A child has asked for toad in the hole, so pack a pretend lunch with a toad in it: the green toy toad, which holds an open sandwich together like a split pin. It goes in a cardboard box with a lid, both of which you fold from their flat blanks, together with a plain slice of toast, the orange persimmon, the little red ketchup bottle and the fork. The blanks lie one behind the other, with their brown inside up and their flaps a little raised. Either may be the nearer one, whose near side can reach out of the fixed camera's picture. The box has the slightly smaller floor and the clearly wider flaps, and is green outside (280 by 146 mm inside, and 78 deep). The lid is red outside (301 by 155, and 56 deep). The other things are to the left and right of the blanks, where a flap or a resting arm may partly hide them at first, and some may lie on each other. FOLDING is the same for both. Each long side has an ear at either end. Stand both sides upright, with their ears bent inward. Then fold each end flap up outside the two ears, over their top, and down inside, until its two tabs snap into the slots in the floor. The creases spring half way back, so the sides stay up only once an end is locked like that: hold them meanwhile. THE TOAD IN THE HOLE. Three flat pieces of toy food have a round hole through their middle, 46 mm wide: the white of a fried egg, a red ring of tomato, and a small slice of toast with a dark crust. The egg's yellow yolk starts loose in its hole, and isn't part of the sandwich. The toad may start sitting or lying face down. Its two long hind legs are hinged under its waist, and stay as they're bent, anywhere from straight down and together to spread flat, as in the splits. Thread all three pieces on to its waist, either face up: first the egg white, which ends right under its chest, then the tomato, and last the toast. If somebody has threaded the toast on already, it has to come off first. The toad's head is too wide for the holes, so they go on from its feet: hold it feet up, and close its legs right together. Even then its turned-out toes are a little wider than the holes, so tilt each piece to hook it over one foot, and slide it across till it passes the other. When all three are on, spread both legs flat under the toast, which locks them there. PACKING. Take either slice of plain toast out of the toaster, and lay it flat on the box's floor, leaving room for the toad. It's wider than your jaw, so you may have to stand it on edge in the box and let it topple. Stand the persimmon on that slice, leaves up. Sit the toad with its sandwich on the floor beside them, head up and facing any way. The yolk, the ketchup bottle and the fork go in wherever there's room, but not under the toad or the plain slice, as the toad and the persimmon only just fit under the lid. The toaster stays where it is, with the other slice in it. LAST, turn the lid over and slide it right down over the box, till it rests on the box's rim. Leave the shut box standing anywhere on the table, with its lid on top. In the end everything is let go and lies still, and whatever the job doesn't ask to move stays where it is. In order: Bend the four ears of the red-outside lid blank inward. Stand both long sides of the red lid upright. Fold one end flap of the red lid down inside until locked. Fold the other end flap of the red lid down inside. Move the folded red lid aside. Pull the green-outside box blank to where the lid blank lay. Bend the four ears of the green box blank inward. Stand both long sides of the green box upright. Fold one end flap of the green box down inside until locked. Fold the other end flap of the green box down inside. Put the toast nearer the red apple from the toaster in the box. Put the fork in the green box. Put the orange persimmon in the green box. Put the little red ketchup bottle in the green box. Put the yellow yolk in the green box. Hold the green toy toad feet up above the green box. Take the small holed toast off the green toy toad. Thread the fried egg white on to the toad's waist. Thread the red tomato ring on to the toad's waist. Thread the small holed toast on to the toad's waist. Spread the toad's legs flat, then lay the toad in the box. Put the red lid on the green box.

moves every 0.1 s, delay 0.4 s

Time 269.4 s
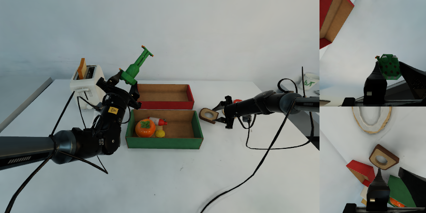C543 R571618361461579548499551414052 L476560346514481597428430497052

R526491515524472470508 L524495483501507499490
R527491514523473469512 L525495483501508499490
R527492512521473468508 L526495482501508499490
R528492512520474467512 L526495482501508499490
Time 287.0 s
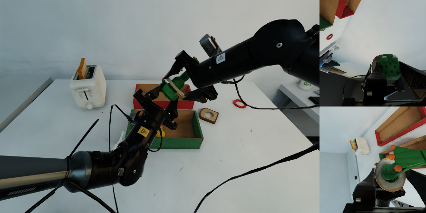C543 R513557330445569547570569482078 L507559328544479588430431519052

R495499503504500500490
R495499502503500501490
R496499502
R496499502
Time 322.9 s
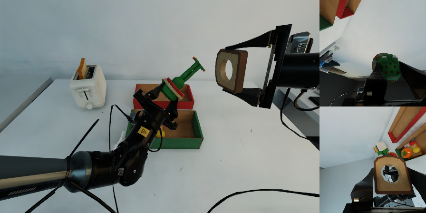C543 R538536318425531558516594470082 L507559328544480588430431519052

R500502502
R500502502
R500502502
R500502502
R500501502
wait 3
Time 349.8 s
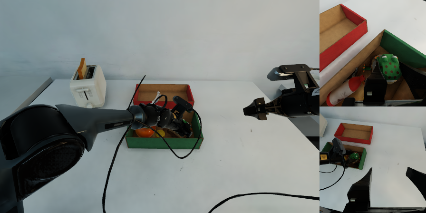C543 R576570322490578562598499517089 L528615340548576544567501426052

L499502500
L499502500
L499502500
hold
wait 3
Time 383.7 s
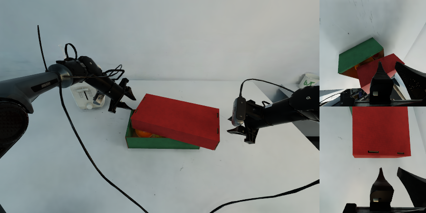C543 R566597326471585543531466589041 L473596354551582525526457587039

R495503496498497500500
R496503496497497500500
R496503496497497500500
R496503496498497500500
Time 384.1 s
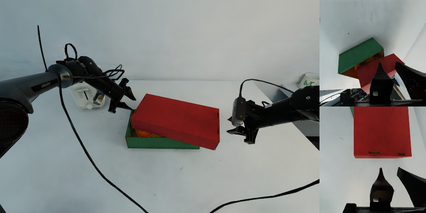C543 R565597326470585543531466589041 L473597354551582525525458587039

R496503496498497500500
R496503496498497500500
R496504496497497500500
R496504496497497500500
R496503496498497500500
R496503496498497500500
R496503496498497500500
R496503496497497500500
R496503496497497500500
R497503496498497500500
R497503497
R498503497
R497503497
R490507499 L507505498
R482512501 L514510496
R478511503 L519509494
R480508505 L521505494
R482505505 L519501495
R483503506 L518499495
R488501505 L512500496
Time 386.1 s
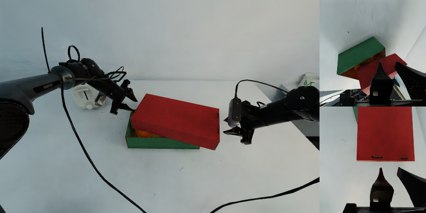C543 R560599326468586541528467590041 L476599353551582525526458587039

R490500503 L513500494
R490496502 L514497493498501498500
R490491502 L514493493498501497500
R490488502 L514489493498501497500
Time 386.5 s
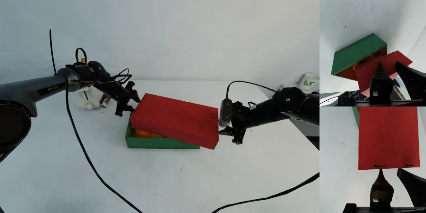C543 R557600327470587540528468590041 L478599353549583528525456586039

R491485501 L514486492498502497500
R484484505499496502500 L507487490497498496500
R478483510498493501500 L500489486496496495500
R473483515497490500500 L494492484494493494500
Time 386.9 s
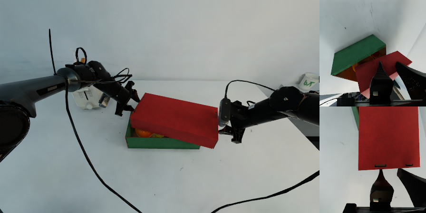C543 R557599328471587540528467590041 L478598354548583529524456586039

R471484515496489500500 L492495483493492494500
R471485515495489500500 L493496483493491493500
R471485514495489500500 L494495483493491492500
R471486513496490500500 L495495485494491492500
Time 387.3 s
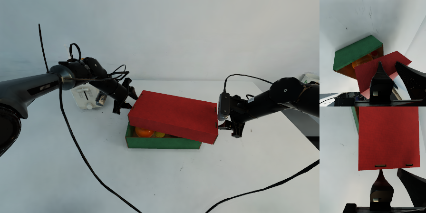C543 R555595331470588538522468592041 L474595352547582532520455587039

R473488510496491500500 L498495487495492492500
R475490507496492501500 L501495489496494493500
R479493502497494502500 L506495491497497494500
R480494501497495502500 L507495492497498494500
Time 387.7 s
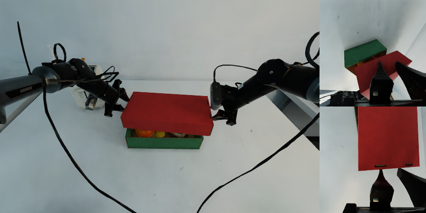C543 R549590338470590531510471595041 L466594348546583533507459591039

R481495501498495502500 L507495493497498494500
R480495501498495501500 L507495493497498494500
R480495501498495501500 L506495493497498494500
R480495501497494501500 L506495493497497494500
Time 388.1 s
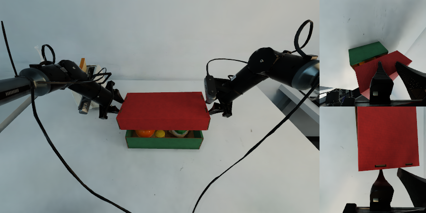C543 R546588341470591528505473596041 L463594346546582534502461592039

R481495501497495502500 L506495493497497494500
R483496498497496502500 L508496494498498495500
R484498496498497502500 L510496496498499495500
R485498495498497503500 L511496497498500495500
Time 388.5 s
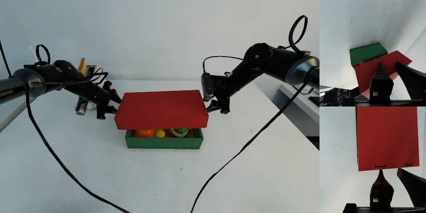C543 R544587343470592526501473596041 L461594345546582535498462592039

R486499496499497503500 L511496497498501495500
R486499496499498503500 L511496497498500496500
R486499495499498503500 L511496498499500496500
R486499495499498503500 L511496498499500496500
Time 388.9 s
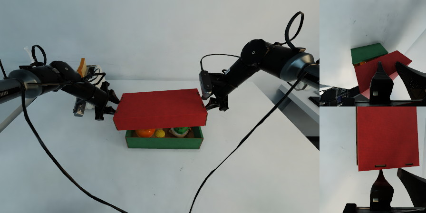C543 R544586343470592524499474597041 L461593345546582535496462593039

R486499495499498503500 L511496497498501496500
R486499495498498503500 L512497496498501496500
R486499495498498503500 L512496497498501496500
R487499496499498503500 L511496498499501496500
R487499496499498503500 L512496497499501496500
R487499496499498503500 L512496497499501496500
R487499496499498503500 L512496497498501496500
R487499496499498503500 L512496497498501496500
R488499496499498503500 L513496497498501496500
R491499497 L514496497499501496500
R493499498 L515496497499501495500
R494499498 L516496497499501495500
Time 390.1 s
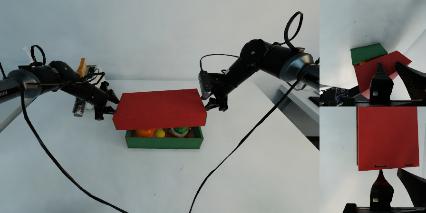C543 R543586343470592524499474597041 L460593345545582536495462593039

R494499498 L517496496498502495500
R494500498 L517495496498502495500
R494500498 L517495496498502495500
R495500498 L517495497499501495500
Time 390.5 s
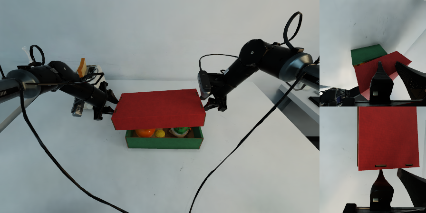C543 R542586343469592524498475597041 L459594345545582536496462593039

R495500498 L517495497499501495500
R495500498 L517495497499501495500
R495500498 L518495496498502495500
R495500499 L518495496498502495500
R495500498 L518495496498502495500
R495500498 L517495497499501495500
R495500498 L517495497499501495500
R500508497498499501500 L523502495498502495500
R506516496497500502500 L529508493496502496500
R506523496 L528515493496502496500
R503526499 L526520495497502495500
R498518500 L521517495497501495500
R498510500 L520511495497501494500
R498504496 L522504492497501494500
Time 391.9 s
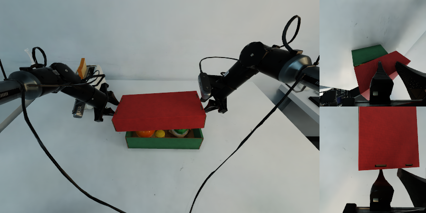C543 R544591341468592521500478598041 L461597344544583535497463593039

R499502492 L522502488498501494500
R500500489 L523500486498501494500
R500497489 L523497485498501494500
R500497492504499501500 L523496488500501494500
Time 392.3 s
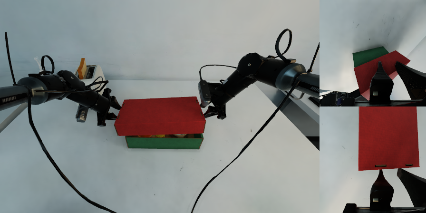C543 R544595341468592520499478598041 L461601343543583535497463593039

R500498494505498501500 L523497491502501494500
R503500496508498500500 L526499492505501494500
R505502497510498500500 L528500493507501494500
R507501498508499500500 L530499494505501494500
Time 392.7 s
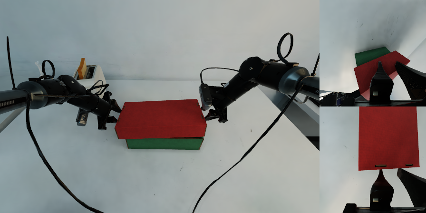C543 R545596338467592522499477597041 L461602340543583536496462592039

R508500499506499501500 L531497496502501494500
R506502499503499502500 L528495496500501495500
R503506499502499504500 L525496495499501496500
R501511498501499505500 L523498494498501497500
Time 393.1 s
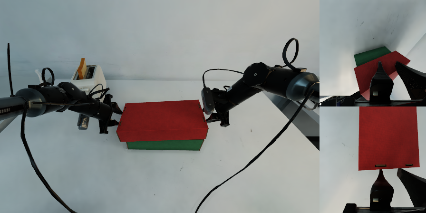C543 R546597337468590528498470595041 L463604339543580542496455589039

R500515498501499505500 L522501494497501499500
R499517498500499505500 L522504494497501499500
R498520498500499504500 L521507494496501498500
R497522497499498503500 L520511494496501497500
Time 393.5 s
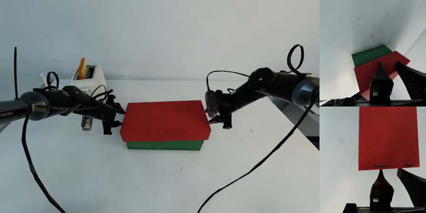C543 R549600338465588531500467594041 L465604340541580545497452588039

R496521497499498503500 L520515494496501497500
R497515497 L520515493496502497500
R497513496 L520514493496502496500
R497511496 L520513494496502495500
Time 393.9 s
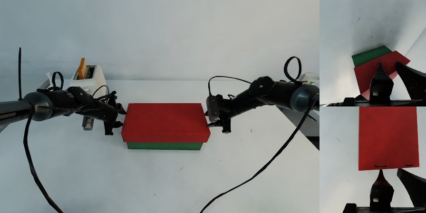C543 R549605338462586533501465594041 L466605340539580545498452588039

R497511496 L520512494496501495500
R497508496 L520510494496501495500
R497507495 L520509494495501495500
R497508495 L519508494495502496500
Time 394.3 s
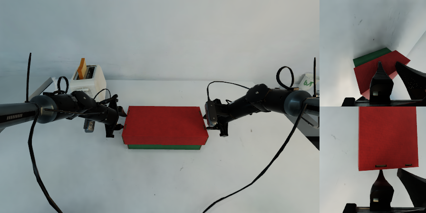C543 R549610339461586533500464593041 L466609340537581545499451587039

R497509495497499501500 L519509494495502496500
R497508495497499501500 L520507494496502496500
R497505495 L520505494496502496500
R497503494 L520504493496501495500
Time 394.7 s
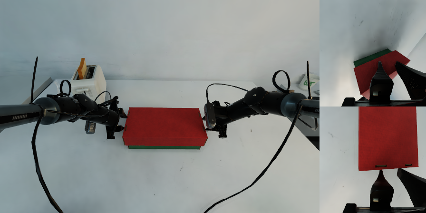C543 R549612339460586533501464593041 L466611341537581545499452588039

R497502494 L520504493496501495500
R497502494497499501500 L520504493496501495500
R497502493497499501500 L520503493496502495500
R497502494497499501500 L520503493496502495500
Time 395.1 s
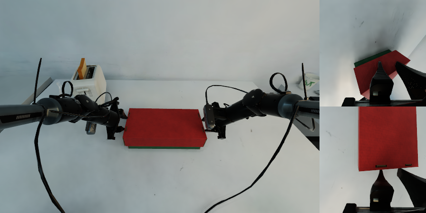C543 R549614339460586533501464593041 L466612341537581545499452588039

R497502493497499501500 L520503492496502495500
R497502493497499501500 L520503492495501495500
R497502493497499501500 L520503493495501495500
R497502493497499501500 L520503492495501495500
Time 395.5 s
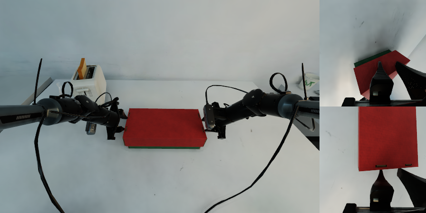C543 R549614339460586533501464593041 L466612341537581546500451587039

R497502493497499501500 L520503492495501495500
R497502493497499501500 L520503492495501495500
R497502493497499501500 L520503492495502495500
R500500500500500500500 L500500500500500500500
hold
L502501499
R501501498 L505501498
R502501497 L506501497
R502501497 L506501497
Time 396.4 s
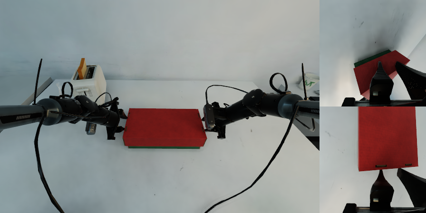C543 R548613340460585534502463593041 L465613341536581546499451587039

R517500498 L491500497
R532499498 L476498497
R540498497 L470498497
R547485496500500498530 L467484495499501499530
R548471494501500497530 L469471492499501499530
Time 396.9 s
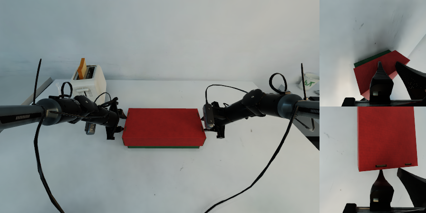C543 R548613340459585534502463593041 L464612341536581546499451587039

R548460493501499497540 L469461491499501499540
R549457492501499496532 L468457491499502499532
R538472492500499496519 L478471494499502500519
R527487493499500496505 L490485496
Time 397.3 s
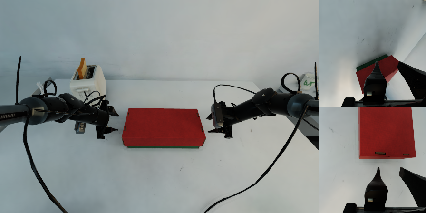C543 R557610339457584533503465594068 L454608340536581547498451587067

R519498495499501496500 L498496498
R517501497500501496500
R517501498500501496500
R518501498500501496500
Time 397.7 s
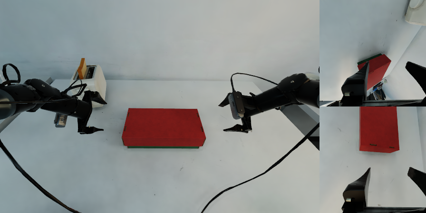C543 R565598338456583533502464593099 L446598338537581546499451587099

R518501498500501496500
R517501498500501496500
R517500498500501496500
R517500498500501496500
